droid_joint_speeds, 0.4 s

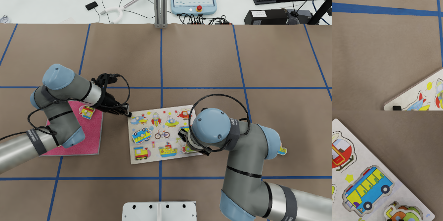R joints 21 -61 100 -87 104 113, 325 -128 33, 0 0 -100, -61 -79 0, 12. L joints -37 -123 -68 -153 -130 -72, 461 132 19, -9 -52 -85, -14 -84 53, 0. Camera 228 -19 692, 35 -1 -94, -1 -100 1

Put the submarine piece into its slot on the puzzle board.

[0.00, 0.00, 0.00, 0.00, 0.00, 0.00, 1.00, 0.00, 0.00, 0.00, 0.00, 0.00, 0.00, 1.00]
